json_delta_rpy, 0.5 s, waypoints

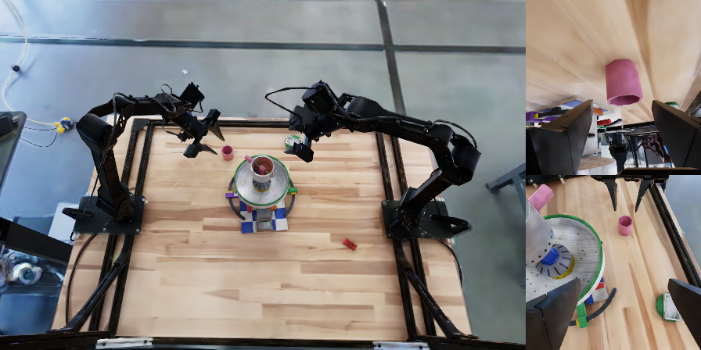R 180 -76 217, 9 64 -76, 98 -19 -5, 79. L 245 163 65, -22 -66 -71, 91 -40 8, 54. Camera -314 6 1024, 42 0 -91, 1 -100 1

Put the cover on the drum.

{"right": {"position": {"x": 17.3, "y": -9.8, "z": -21.2}, "rotation": {"roll": 0.7, "pitch": 0.3, "yaw": 0.8}, "grip": 1.00}, "left": {"position": {"x": -8.6, "y": -0.5, "z": 10.6}, "rotation": {"roll": -0.7, "pitch": -5.2, "yaw": -2.0}, "grip": 0.68}}
